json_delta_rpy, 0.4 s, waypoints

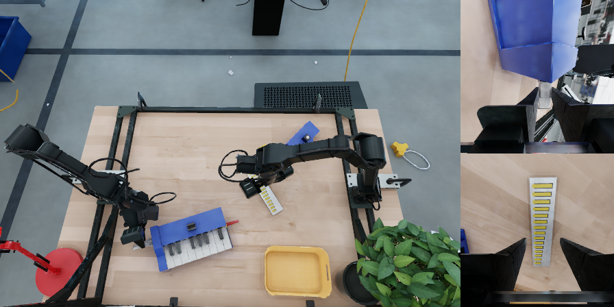R 24 -108 51, -1 0 -100, 50 -87 -1, 56. L -180 308 50, -73 -24 -63, -60 -20 77, 20. Camera -293 -2 1013, 42 2 -91, 1 -100 -2

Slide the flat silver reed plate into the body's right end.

{"right": {"position": {"x": -6.9, "y": -4.5, "z": -6.7}, "rotation": {"roll": 8.0, "pitch": -14.0, "yaw": -0.7}, "grip": 0.90}, "left": {"position": {"x": -0.2, "y": 0.0, "z": -0.1}, "rotation": {"roll": 0.0, "pitch": 0.0, "yaw": -0.1}, "grip": 0.09}}
